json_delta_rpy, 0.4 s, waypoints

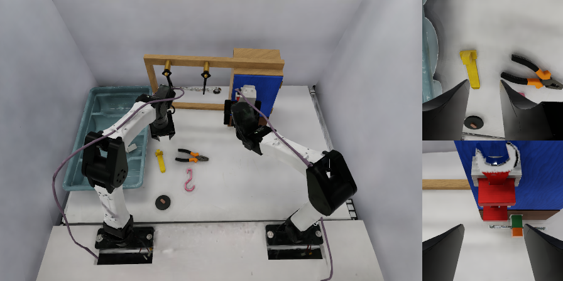R 425 -124 197, 93 -4 -36, -5 -100 -1, 77. L 370 182 113, 30 9 -95, 20 -98 -3, 41. Camera -167 10 942, 53 -2 -85, -2 -100 1

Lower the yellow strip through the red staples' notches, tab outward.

{"right": {"position": {"x": 0.1, "y": -0.9, "z": 3.1}, "rotation": {"roll": -0.1, "pitch": -0.1, "yaw": -0.2}, "grip": 0.84}, "left": {"position": {"x": -15.4, "y": 23.3, "z": -20.2}, "rotation": {"roll": 5.4, "pitch": 6.0, "yaw": 5.7}}}
